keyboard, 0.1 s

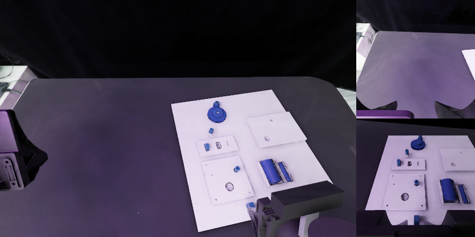R 182 433 38, -15 64 75, 98 0 19, 32. L -258 277 97, -8 68 73, 100 2 9, 73. Camera 491, 1 84 55, 100 -1 0

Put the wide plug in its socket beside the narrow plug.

R> x1
